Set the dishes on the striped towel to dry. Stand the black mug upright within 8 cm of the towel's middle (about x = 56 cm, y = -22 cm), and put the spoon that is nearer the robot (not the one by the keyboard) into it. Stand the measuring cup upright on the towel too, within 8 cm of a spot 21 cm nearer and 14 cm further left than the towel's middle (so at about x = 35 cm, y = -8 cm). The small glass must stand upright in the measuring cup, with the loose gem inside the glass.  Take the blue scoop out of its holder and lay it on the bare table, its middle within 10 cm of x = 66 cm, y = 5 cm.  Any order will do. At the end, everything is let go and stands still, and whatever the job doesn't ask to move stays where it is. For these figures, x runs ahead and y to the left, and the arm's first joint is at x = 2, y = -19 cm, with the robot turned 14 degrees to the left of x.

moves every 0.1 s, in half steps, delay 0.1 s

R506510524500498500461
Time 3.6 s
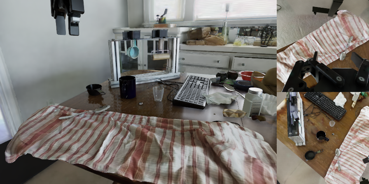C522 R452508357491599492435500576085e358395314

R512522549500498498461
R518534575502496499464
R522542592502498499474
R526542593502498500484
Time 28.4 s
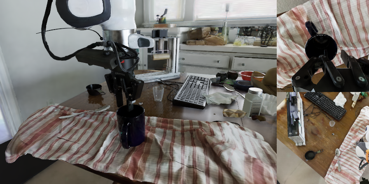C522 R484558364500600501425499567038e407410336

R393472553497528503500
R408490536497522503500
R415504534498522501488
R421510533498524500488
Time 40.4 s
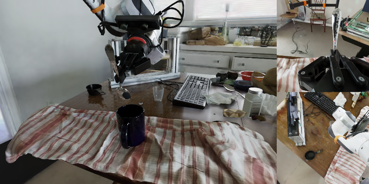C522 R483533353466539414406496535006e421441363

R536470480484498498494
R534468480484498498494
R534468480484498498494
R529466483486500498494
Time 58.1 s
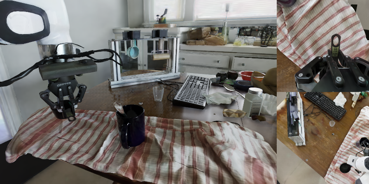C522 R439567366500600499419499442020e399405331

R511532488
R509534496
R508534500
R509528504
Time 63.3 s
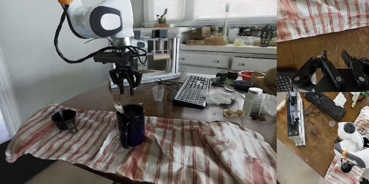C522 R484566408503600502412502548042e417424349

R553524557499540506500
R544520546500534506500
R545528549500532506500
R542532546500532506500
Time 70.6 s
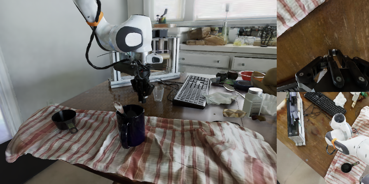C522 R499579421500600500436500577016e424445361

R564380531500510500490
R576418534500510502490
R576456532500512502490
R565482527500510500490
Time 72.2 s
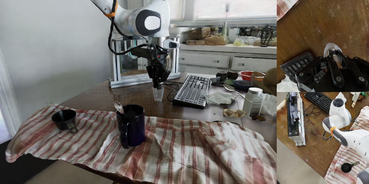C522 R516569429499600500441499580016e428456363

R515482506
R515482504
R514482503
R514484503
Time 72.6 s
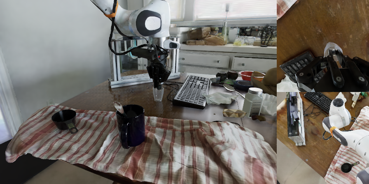C522 R517568430499600501441499581016e428457363

R510490502
R506496501
hold
R500504500
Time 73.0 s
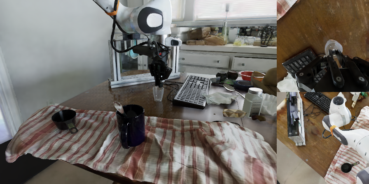C522 R519566430499600501442499582016e428458363

hold
hold
hold
hold
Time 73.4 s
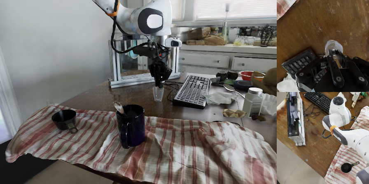C522 R519567430499600501443499582016e428459363

hold
R496498499
R494498499
R494502499
R494508499
R494512499
R494516499
R494518499
R496520501
R498516501
R500514502
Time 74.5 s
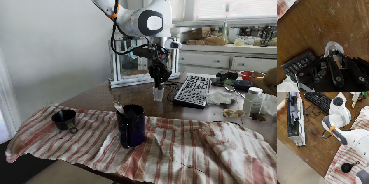C522 R518569430498600500443499582016e428459363

R501510504
R503506505
R503504505
R503504505
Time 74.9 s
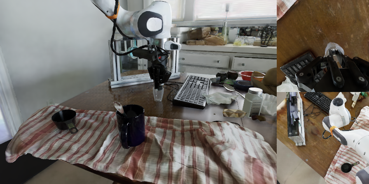C522 R518570429498600500443499582016e428460363

R501504504501500496514
R500504502500500498507
R498504501500500500507
R496504499
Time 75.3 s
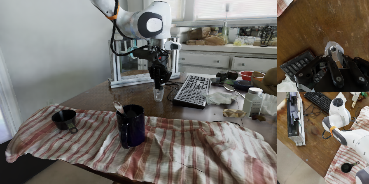C522 R518570430499600501442499582020e429460363

R496504499
R496504499
R496504499
R496504499
R496504499
R496504499
R496496499498500500494
R496488499498500500494
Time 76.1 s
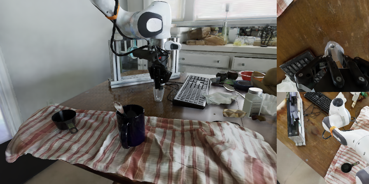C522 R518570430499600501442499582020e428460363

R496478499498500500495
R497466497
R497466497500500500540
R495470495500500502540
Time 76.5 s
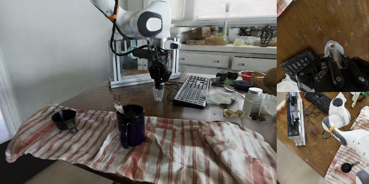C522 R519569431500600501442499582015e428460364

R491476494500500502540
R490484491497500503540
R488486491497500503540
R488486491497500503536
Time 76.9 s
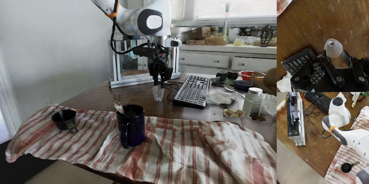C522 R519567431501600501442499582049e428459363

R488486491497500503527
R490488491497500503517
R493492494500500502508
R497498495
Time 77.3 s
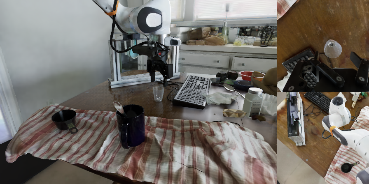C522 R518566430500600500442500582080e428457363

hold
R502504499
R504504501
R506502501
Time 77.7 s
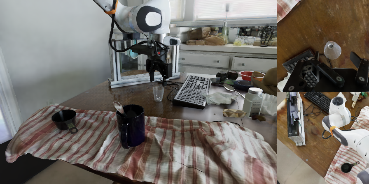C522 R517565430499600500442500582080e428456363

R506502501
R506502501
R505502503
R505502505
R503502505
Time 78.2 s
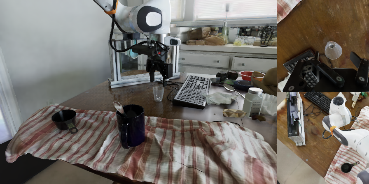C522 R518566429499600500442500582080e428456363

R503502505
R501502504
R501502504
hold
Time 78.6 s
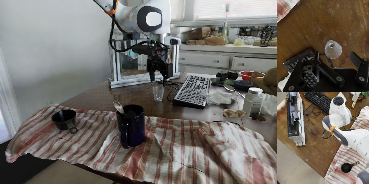C522 R518565430499600500442499582080e428456363

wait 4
R501516502
R501526502
R501534502
R503526503
R505522503
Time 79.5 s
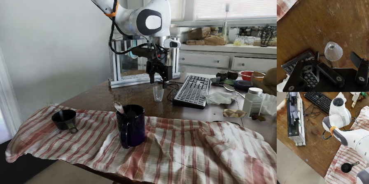C522 R517569430499600500443499582080e428457363

R507518506
R507516506
R507516506
R507518506
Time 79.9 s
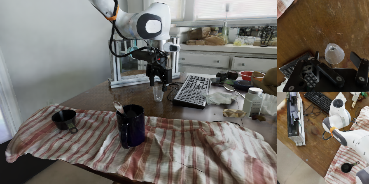C522 R517572429499600500443499582080e428460363

R507518506
R507512506
R507508506
R507502506
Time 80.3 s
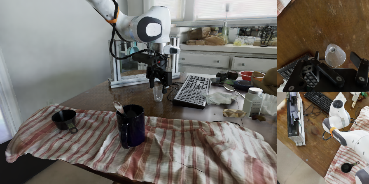C522 R517574429499600501443499582080e429461364

R507500506
R505498505500500500460
R505498505498500500460
R503500503498500500460
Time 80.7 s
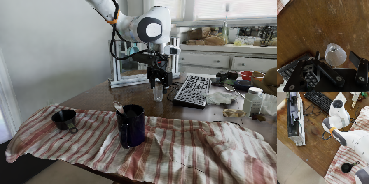C522 R518574430499600501443499582072e429462364

R500500502498500500460
R499500498498500501460
R497500495498500501460
R497500495498500501460
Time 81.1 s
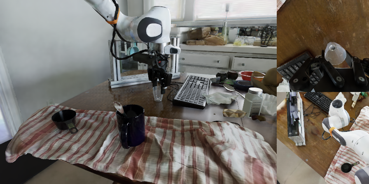C522 R518574431500600501443499582051e429463364

R499500496498500500460
R499500496
R499500496
R499500496
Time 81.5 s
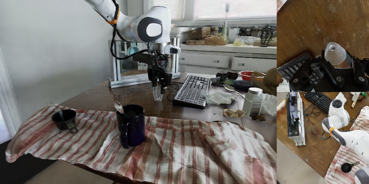C522 R518574431499600501442499582051e429463364

R499500496
R499500496
R499500496
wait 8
R496480499
R496458499
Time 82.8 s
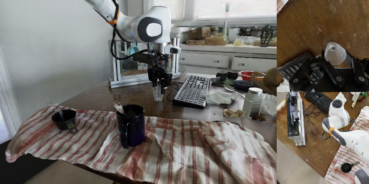C522 R518574430500600500442500582051e429462364

R482428491
R467400483
R445400472
R426412460
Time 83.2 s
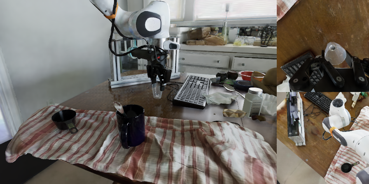C522 R517568429500600500442500582051e427456363

R411428452
R426450460
R420462457
R418470458
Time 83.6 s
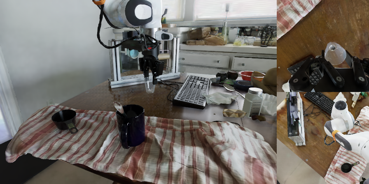C522 R507560423499600499442500582051e422440360

R411472454
R428474465
R426472467
R422472466
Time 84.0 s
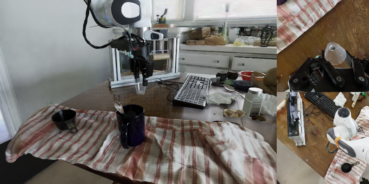C522 R497559416499600498442501582051e417429356

R414474464
R430474474
R428474473
R424472474
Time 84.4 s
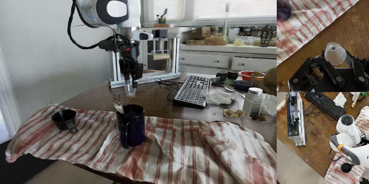C522 R486558409499600498442501582051e412422353

R415474470
R430476482
R428474482
R426474481
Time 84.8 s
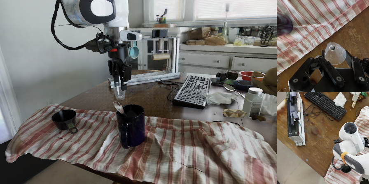C522 R476558403499600498443501582051e407415350

R418474475
R434476485
R430474482
R428474482
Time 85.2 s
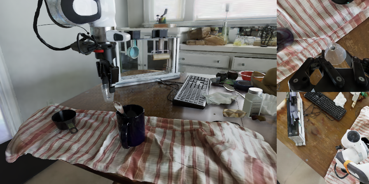C522 R466558397498600498443501582051e401410347

R419474477
R435476487
R434474485
R430474484505500497490
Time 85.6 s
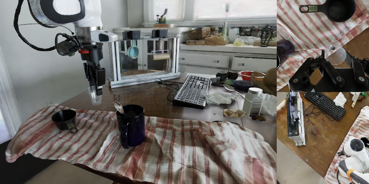C522 R455557391498600498443501582051e395406343

R423476478
R439478488505500497490
R438478486505500497490
R439480487505498495490
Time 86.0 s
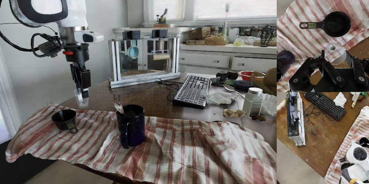C522 R445557385498600498443500582051e390402340

R439482487505498495490
R450482493505498495490
R457484497505500495490
R468486502505500495490
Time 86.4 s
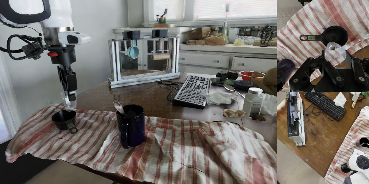C522 R436557380498600498443500582051e385400337

R474488506505500497490
R479490509
R484490514
R491490518505498495490
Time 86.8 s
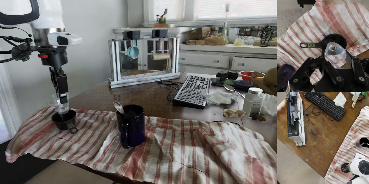C522 R430558377497600498444500583051e382399335

R495494519505496495490
R499498520503498495490
R500502523
R502500523
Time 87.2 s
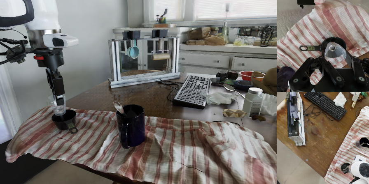C522 R428558375498600499444500583051e381399335

R506500526
R508498527
R510498527
R511496528
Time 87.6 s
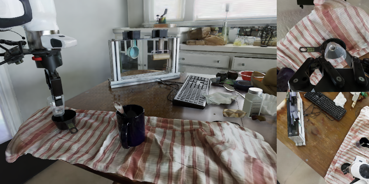C522 R428559375498600499444500583051e381399335

R511496528
R510498525
R510500519
R508502510
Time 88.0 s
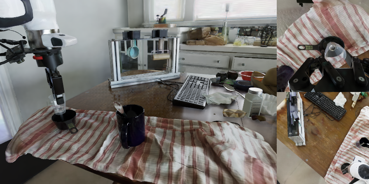C522 R428558378500600500443500582051e381399335

R507502504
R504502499
hold
hold
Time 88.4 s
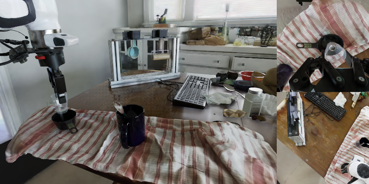C522 R429558379500600500443500582051e382399336

R501500496
R501498496
R501498496
hold
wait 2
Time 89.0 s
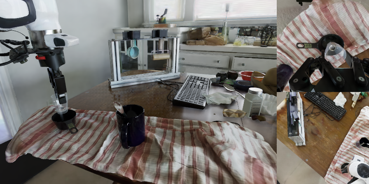C522 R429559379500600500443500582051e383399336

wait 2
R499516498
R499532498
R499548498
R499560498
R501560496
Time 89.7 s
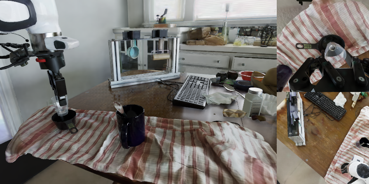C522 R429561379500600500442500581051e385400338

R505556497
R508544500
R507536504
R507524506
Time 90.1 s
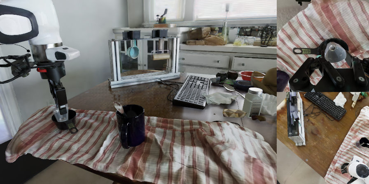C522 R428568377499600500442499582051e392404342

R505514505
R505508505
R505504505
R503504505500500498521
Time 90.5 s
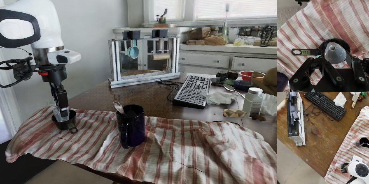C522 R429570378499600500442499582051e394405343

R503504505500500498521
R501504502500500500521
R501504502500500500514
R502474500500500500505
